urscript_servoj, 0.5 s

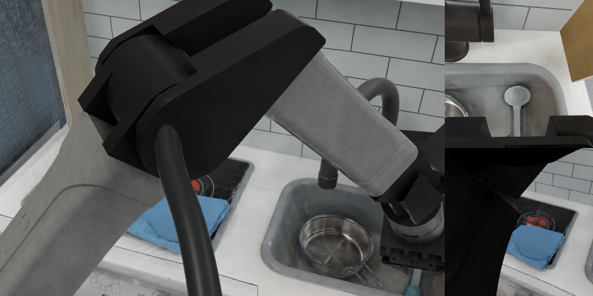R joints -44 134 88 -9 -15 -38, 391 -357 35, 58 -20 -79, -9 -98 18, 20. Camera -118 -270 570, 76 26 -60, 32 -95 0
servoj([-0.7759, 2.3413, 1.5367, -0.1557, -0.2702, -0.6591])
rq_move(187)

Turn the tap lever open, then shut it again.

servoj([-0.8304, 2.0202, 1.4765, -0.4584, -0.3322, -0.5064])
